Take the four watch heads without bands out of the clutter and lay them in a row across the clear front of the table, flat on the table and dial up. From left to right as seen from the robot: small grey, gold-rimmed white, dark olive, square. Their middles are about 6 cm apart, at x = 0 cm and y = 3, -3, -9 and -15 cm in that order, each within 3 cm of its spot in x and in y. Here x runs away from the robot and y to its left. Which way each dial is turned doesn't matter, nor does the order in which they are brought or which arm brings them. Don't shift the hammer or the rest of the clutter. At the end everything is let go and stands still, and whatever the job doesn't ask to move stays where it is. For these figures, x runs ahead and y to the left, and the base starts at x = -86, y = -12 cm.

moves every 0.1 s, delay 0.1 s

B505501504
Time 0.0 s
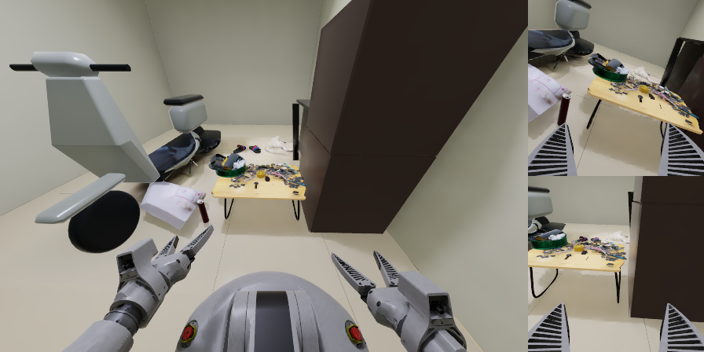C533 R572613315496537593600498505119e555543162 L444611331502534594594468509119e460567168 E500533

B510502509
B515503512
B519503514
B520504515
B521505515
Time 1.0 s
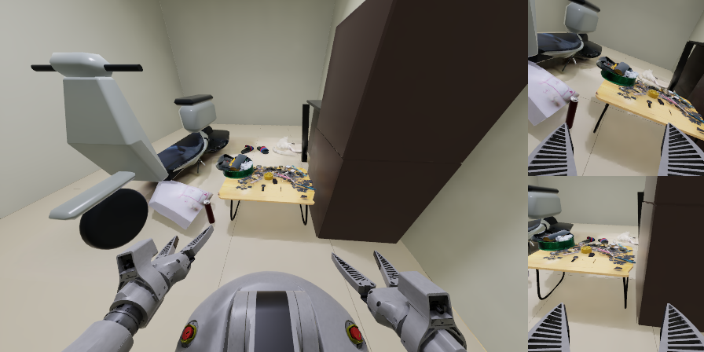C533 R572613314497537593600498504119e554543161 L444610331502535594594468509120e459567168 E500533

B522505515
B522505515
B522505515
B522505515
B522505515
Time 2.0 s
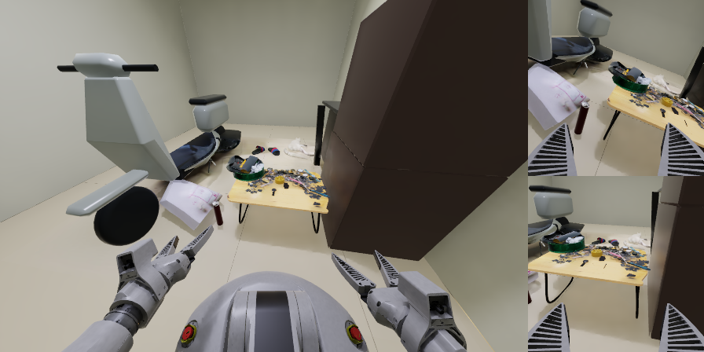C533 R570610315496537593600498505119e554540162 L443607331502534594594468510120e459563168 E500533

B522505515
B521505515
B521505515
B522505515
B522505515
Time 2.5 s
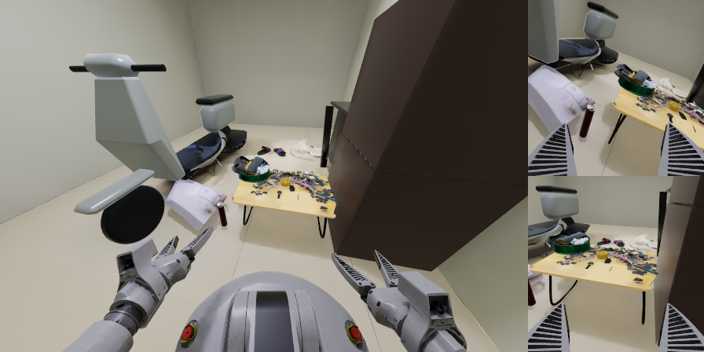C533 R568613313498537593600498503119e549542159 L440610331503534594595468508120e453566167 E500533

B522505515
B522505515
B522505515
B522505515
B522505515
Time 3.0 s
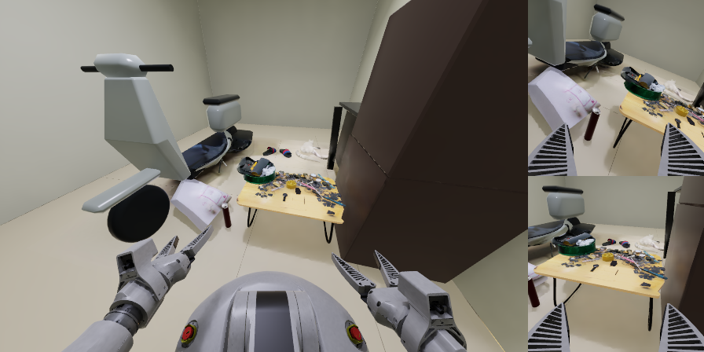C533 R566608311497537593600498505119e549538157 L438606327502534594594468509120e454562164 E500533

B522505515
B522505515
B522505515
B522505515
B522505515
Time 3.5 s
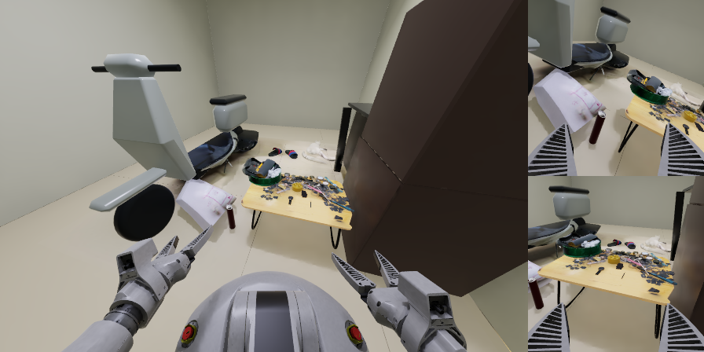C533 R569610315496537593600498505119e552540161 L441608330502534594594468510120e457564167 E500533

B522505515
B522505515
B522505515
B522505515
B522504515
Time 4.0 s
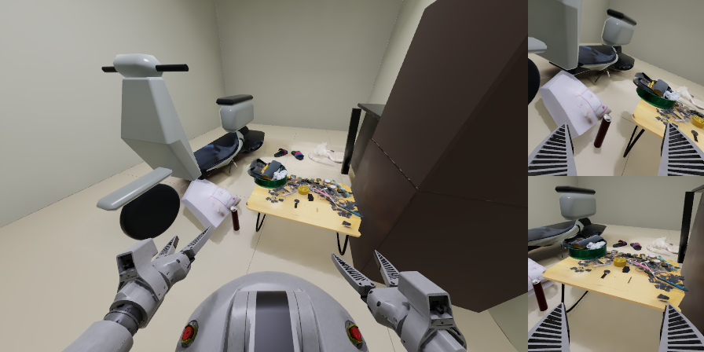C533 R568615316496537593600498505119e552544162 L441612332502534594594468510120e456568169 E500533

B522504515
B522504515
B522505515
B522505515
B522505514
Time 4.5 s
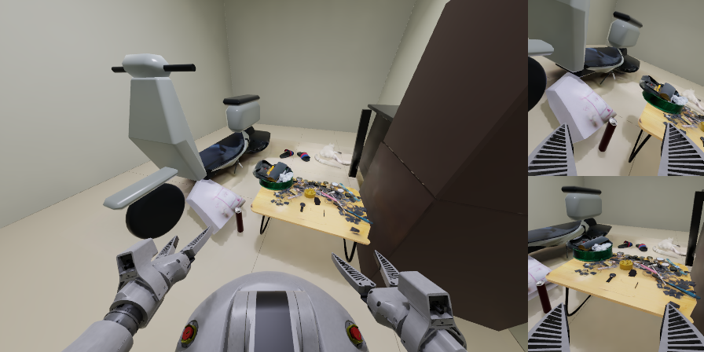C533 R564618312497537593600498504119e545548159 L436615329503534594594468509120e450571166 E500533

B522505514
B522505515
B522504515
B523504515
B523504515
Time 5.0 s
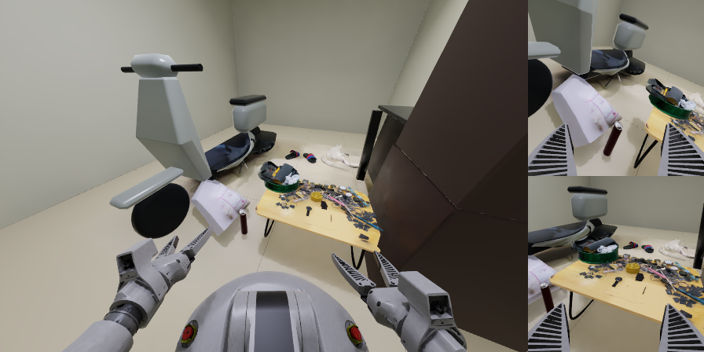C532 R569613319496537593600498505119e552543166 L441610335502534594594468509120e457567172 E500533

B523505515
B522505515
B522505515
B522505515
B522504515
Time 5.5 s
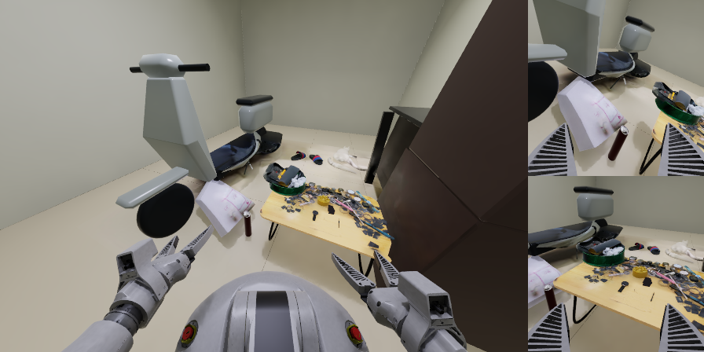C533 R569612314497537593600498504119e551541160 L442609331503534594594468509120e456565168 E500533

B522504515
B522504515
B522504515
B523505515
B523505515
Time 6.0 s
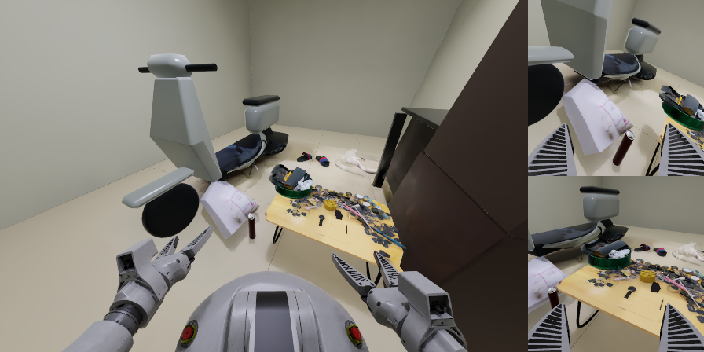C533 R570610311499537593600498502119e549540158 L442608330504534594595468507120e454564167 E500533

B523505515
B523505515
B522504515
B522504515
B522504515
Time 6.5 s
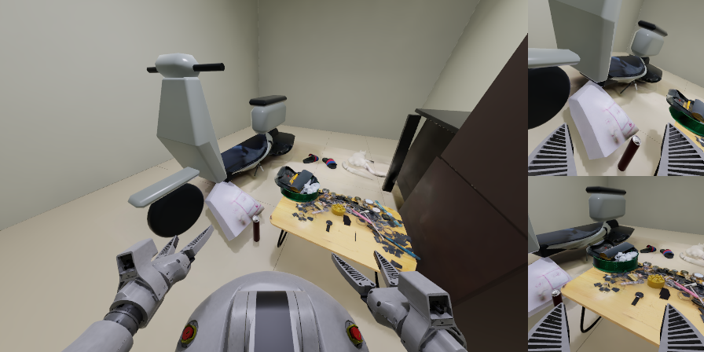C533 R572609313496537593600498505119e556539160 L444606329501534594594468510120e461562165 E500533

B522504515
B522504515
B522505515
B523505515
B523505515
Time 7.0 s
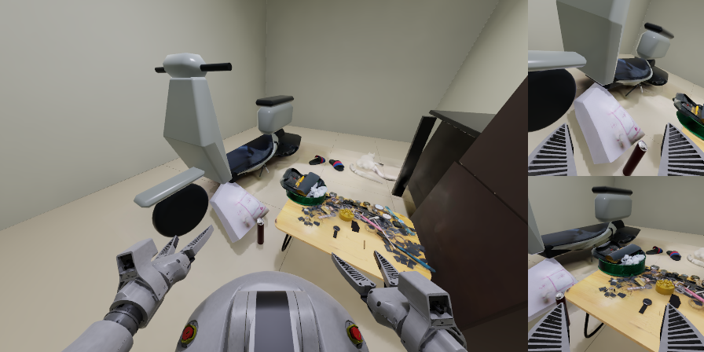C533 R565611313496537593600498505119e550541159 L438609328501534594594468510120e454565165 E500533

B523504515
B523504515
B522504515
B522504515
B522504515
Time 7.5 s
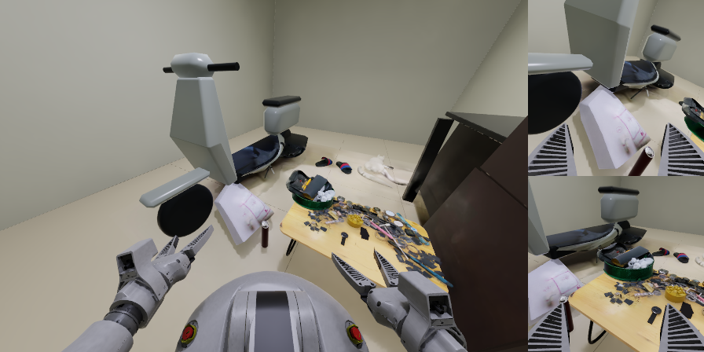C533 R570613315496537593600498505119e553542161 L442610331502534594594468510120e457566167 E500533

B522504515
B523504515
B523504515
B523504515
B523504515
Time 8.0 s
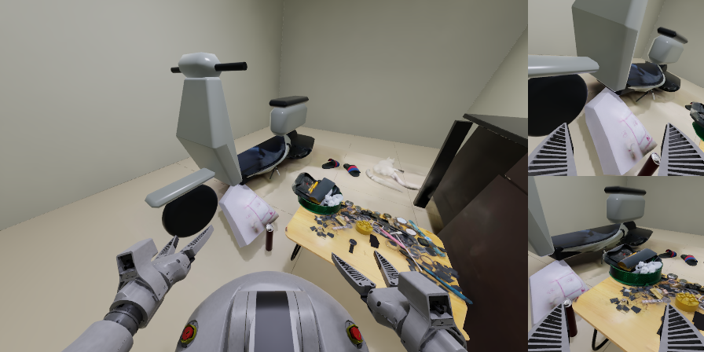C533 R571611315497537593600498504119e554540161 L444608332503534594594468509120e458564168 E500533

B522504515
B522504515
B522504515
B522504515
B523504515
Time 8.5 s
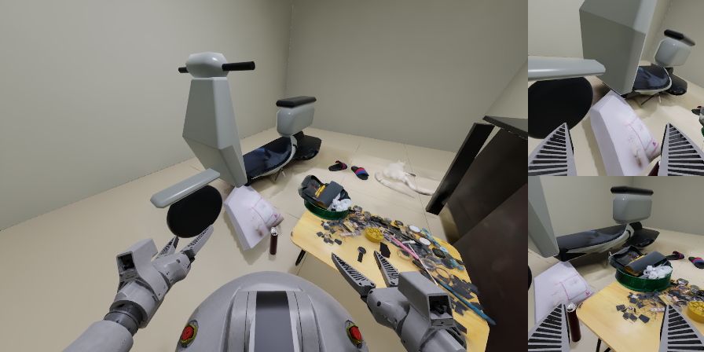C532 R571616315496537593600498505119e555545161 L444613330502534594594468510120e460569167 E500533

B523504515
B523504515
B523504515
B522504515
B522504515
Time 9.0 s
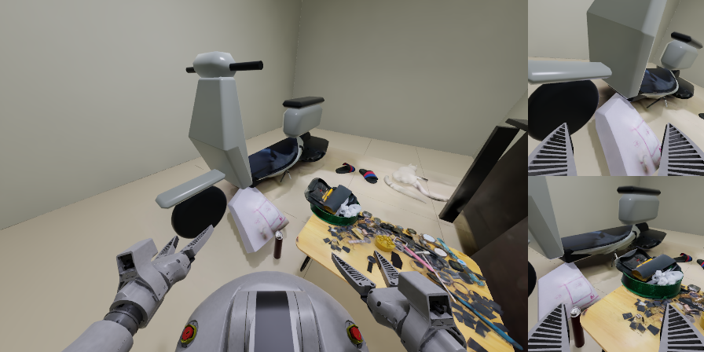C533 R567613314498537593600498503119e547543161 L440610333504534594595468508120e452566169 E500533

B522504515
B522504515
B523504515
B523504515
B523504515
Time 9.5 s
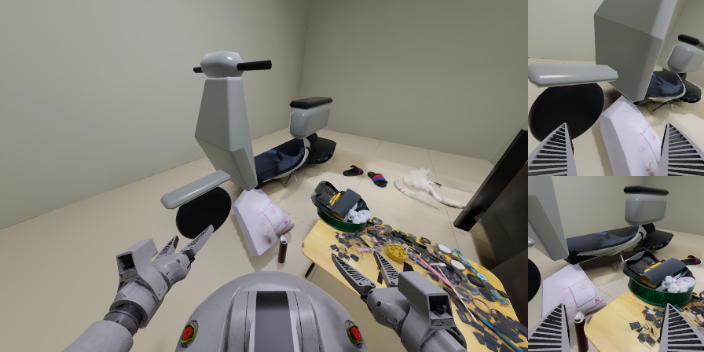C533 R570613315496537593600498505119e555542162 L442610330501534594594468510120e459566167 E500533

B523504515
B523504515
B523504515
B522504515
B522504515
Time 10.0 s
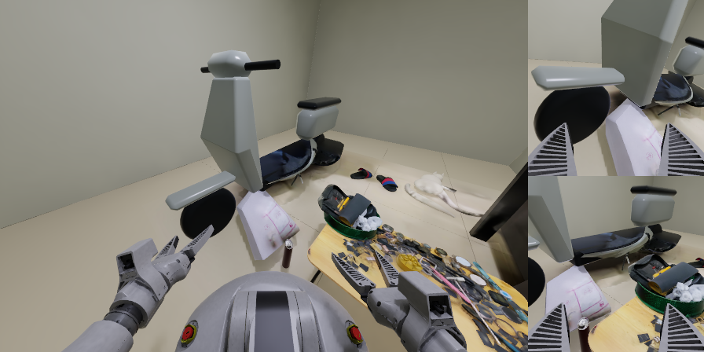C532 R567614317497537593600498504119e550543164 L440611334502534594594468509120e454567171 E500533

B522504515
B522504515
B523504514
B523504515
B518503510
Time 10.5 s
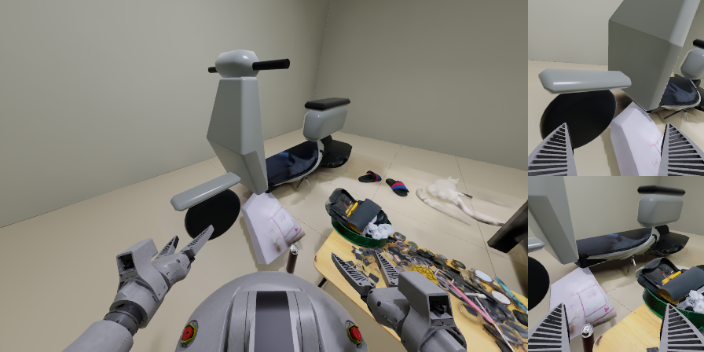C533 R568613315497537593600498504119e550542161 L441610332503534594594468509120e455566168 E500533

B513502507
B508501503
B505500501
hold
hold
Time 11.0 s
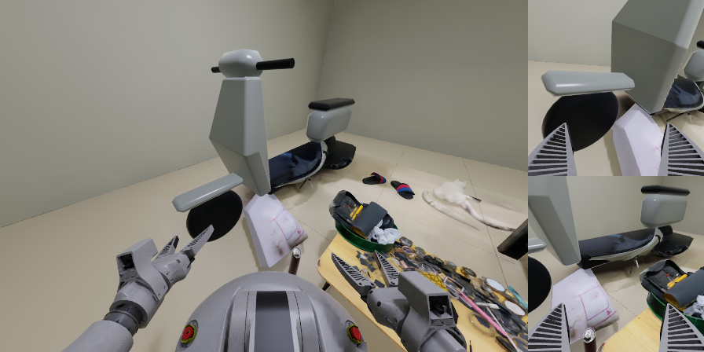C533 R569613312497537593600498504119e551542158 L441610329503534594594468509120e455566166 E496534

E242565
E242565
E281529
E357502
E427501
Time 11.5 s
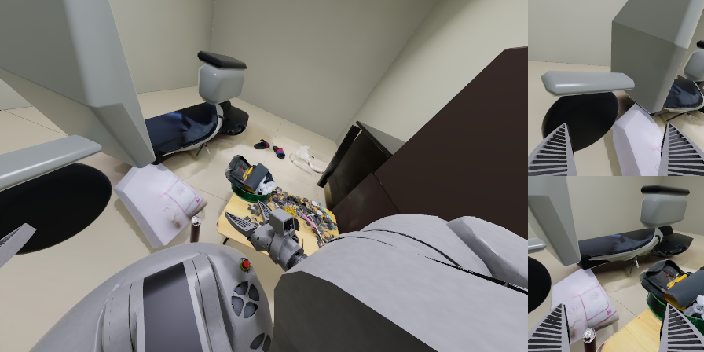C537 R518609336448537577582498557119e585538197 L401606283452534581575468558120e500562152 E462545

E483501
hold
hold
R505506511500502496460
R510512521500503492460
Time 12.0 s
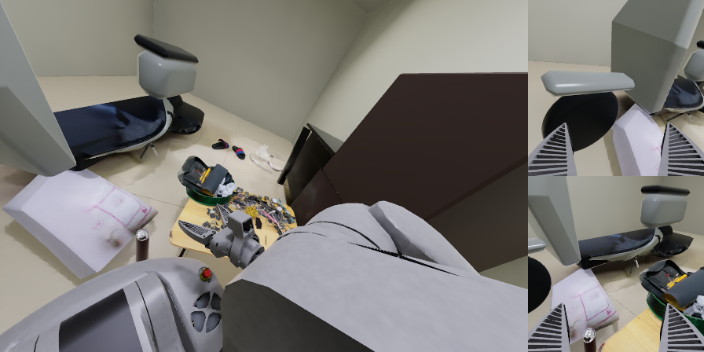C531 R493608334431538562566498575109e592539215 L393605252434534567559468575120e521561150 E448545

R517516536501505488460
R522519545501506487475
R525518548501506488484
R525517548500506489500
R526516547499506490500
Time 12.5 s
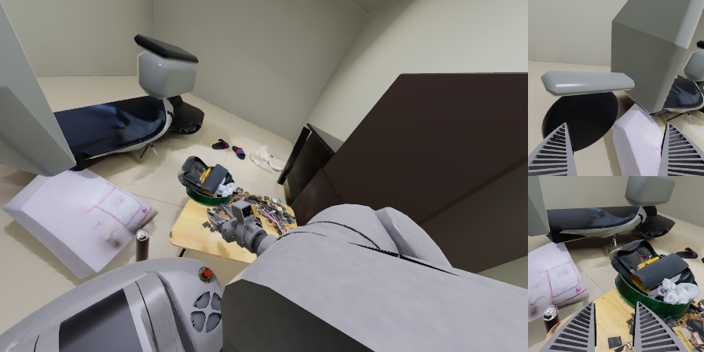C531 R506619352447551567571483569049e591556222 L393605252434534567559468575120e521561150 E448545

R527514546498505492500
R529513544496504494500
R531513543495504494500e500541550
R532511543495504496500e503533552
R534510543495503497500
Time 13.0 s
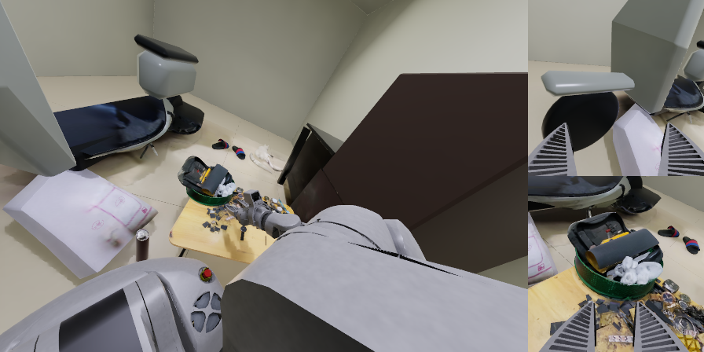C531 R523627374461562568573477564049e590579242 L393605252434534567559468575120e521561150 E448545

R537509541494503498500
R537508540493503499500
R539507540492503500500
R540506540492503500500
R541505538491503500500
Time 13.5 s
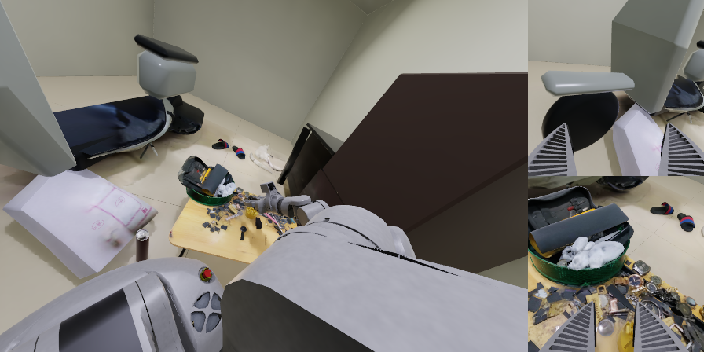C531 R543632393466572561576483562049e594585266 L393605252434534567559468575120e521561150 E448545

R542504537491504500500
R543504537491504500500
R544504536490504501500e514473549
R545502536489506500500e512468551
R548503534489507498500
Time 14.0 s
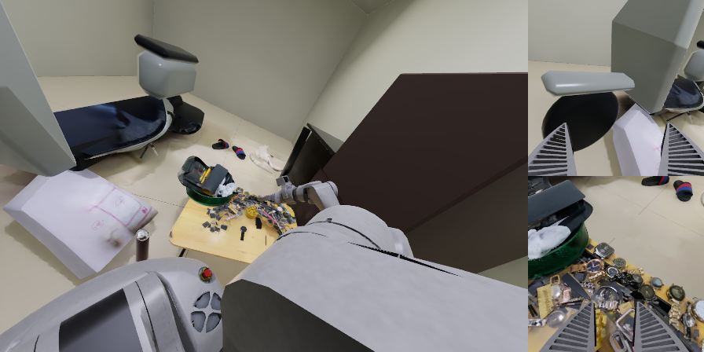C531 R566635411469581550581495558049e600577291 L393605252434534567559468575120e521561150 E448545

R548504531488508498500
R548505529487509498500
R544510524488510496500
R540511522489511495500
R539513516490512494500
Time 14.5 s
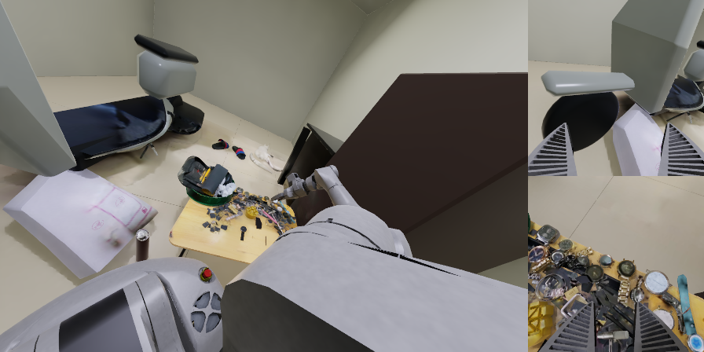C531 R590642422480592534589503545049e597563315 L393605252434534567559468575120e521561150 E448545

R539511515491513494500
R527509512494510496500
R517499517499507498500
R503501512500503500500
R495500511
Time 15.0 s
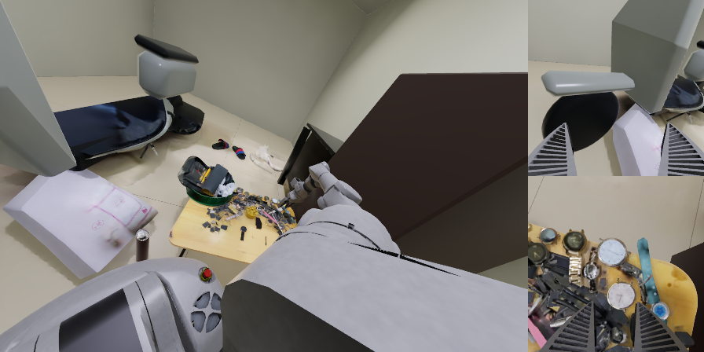C531 R607651424494598521595499530049e585557331 L393605252434534567559468575120e522561150 E448545

R495499507
hold
hold
hold
R504505502501501500500
R508509504502501501500
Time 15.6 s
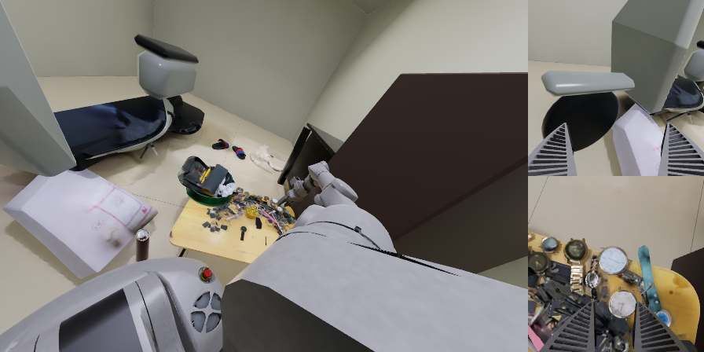C531 R606651426493597523596500529049e582558333 L393605252434534567559468575120e522561150 E448545

R506511504
R501510505502500501500
R497508506e495507500
R498508502
R497507501
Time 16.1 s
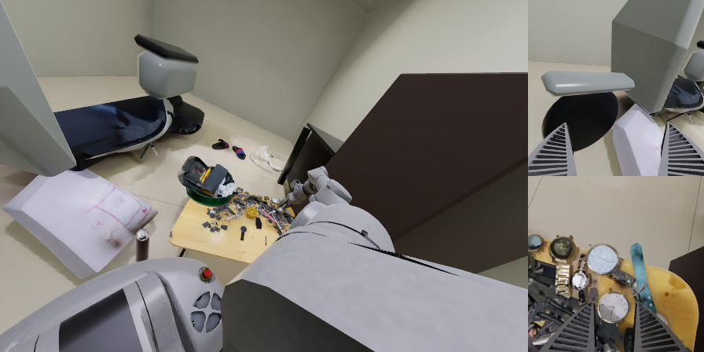C531 R608656427493597525596500529049e580560334 L393605252434534567559468575120e522561150 E448545

R498506500
R499505501
R500504500
R497503501
R498503501
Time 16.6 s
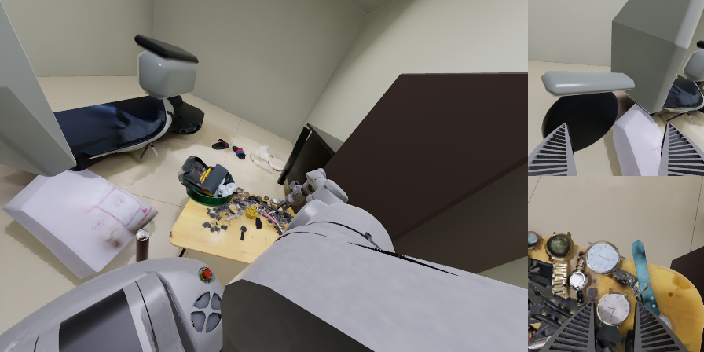C531 R608659427493597525596500529049e578562335 L393605252434534567559468575120e522561150 E448545

R498502501
R498502501
R499501501e495504501
hold
R497502500
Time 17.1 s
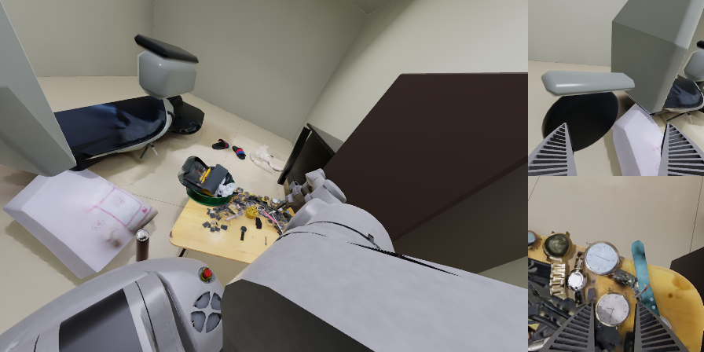C531 R609660428493597525596499529049e576562335 L393605252434534567559468575120e522561150 E448545

R496501499
R497501499
R498502498
hold
hold
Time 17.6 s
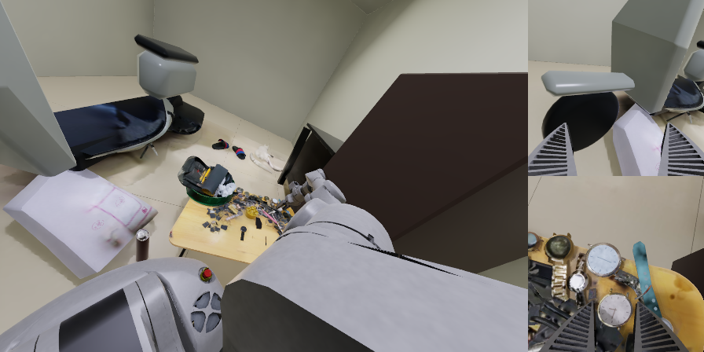C531 R608660428493596526596500529049e576563335 L393605252434534567559468575120e522561150 E448545

hold
hold
hold
R500500500500501500495
R500500500500501500495
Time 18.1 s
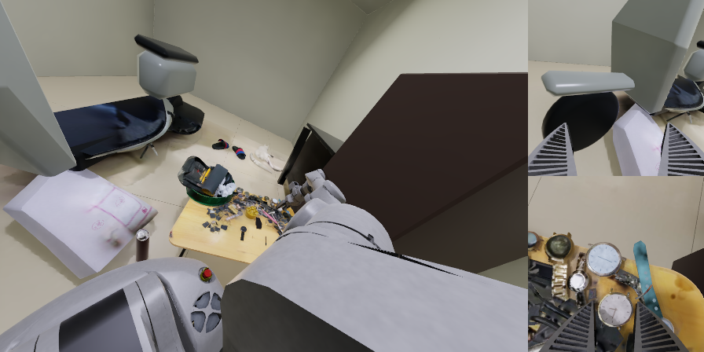C531 R608660428492596525596500529048e576563335 L393605252434534567559468575120e522561150 E448545

R501500500500500500494
R501500500500500500494
R501500500500500500494
R502500500500500500494
R502500500500500499495
